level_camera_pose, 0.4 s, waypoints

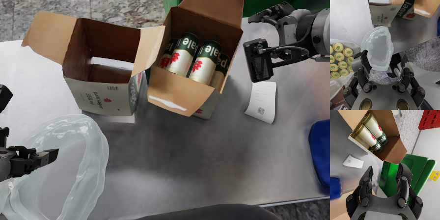R 190 566 377, -49 74 46, -30 -64 71, 66. L -237 563 139, 25 86 44, 96 -16 -23, 87. Camera 912, 0 94 35, 100 0 0
R548641344451574546470436571066 L441641285525586544596484477087

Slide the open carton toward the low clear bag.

R533644351454583531430445545066 L442643285535586538592475470086
